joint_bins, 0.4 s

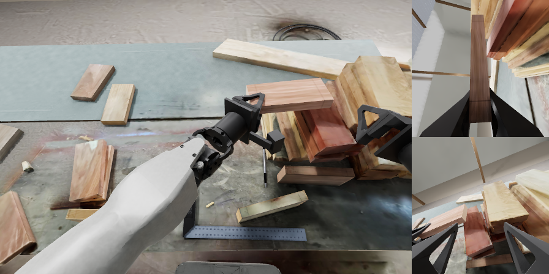R joints 30 -18 3 126 -39 -17 -22, 456 -246 282, 94 0 -34, -11 -95 -31, 89. L joints 3 26 -41 -97 -59 0 -1, 537 -32 227, 76 -64 -11, -19 -6 -98, 25. Camera 219 67 613, 49 5 -87, 4 -100 -4

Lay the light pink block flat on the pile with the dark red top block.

128 128 128 128 128 128 128 252 141 120 118 147 105 125 106 0
